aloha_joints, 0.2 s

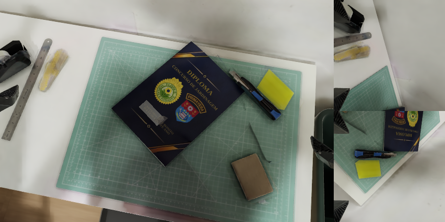R joints 26 -39 -29 -143 -3 51 56, 400 -307 164, 61 42 -68, 72 -65 24, 108. L joints 21 25 44 -132 2 55 -64, 375 441 154, 75 -31 -58, -38 -92 0, 108. Camera 157 15 783, 30 6 -95, 18 -98 0
[0.361, 0.429, 0.766, -2.303, 0.042, 0.963, -1.118, 1.00, 0.458, -0.677, -0.497, -2.502, -0.056, 0.883, 0.970, 1.00]

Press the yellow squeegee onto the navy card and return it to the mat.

[0.361, 0.429, 0.766, -2.303, 0.042, 0.963, -1.118, 1.00, 0.410, -0.862, -0.435, -2.389, -0.043, 0.724, 1.054, 1.00]
